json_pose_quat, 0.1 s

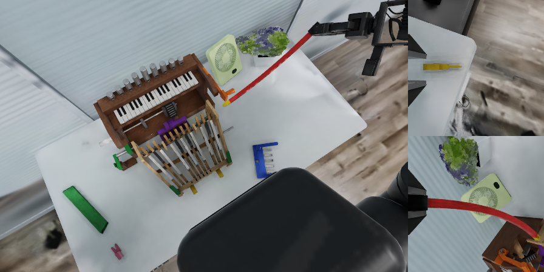R 409 -522 321, 72 43 -54, 0 79 62, 20. L 154 441 66, 0 0 -100, 94 35 0, 28. Camera 163 28 848, 26 -16 -95, -52 -85 0
{"right": {"position": [0.409, -0.522, 0.321], "rotation": [0.372, 0.128, 0.869, 0.301], "gripper": 0.020}, "left": {"position": [0.154, 0.441, 0.066], "rotation": [0.002, 0.569, 0.822, 0.002], "gripper": 0.028}}

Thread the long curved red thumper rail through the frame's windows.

{"right": {"position": [0.409, -0.516, 0.312], "rotation": [0.371, 0.127, 0.869, 0.302], "gripper": 0.000}, "left": {"gripper": 0.029}}
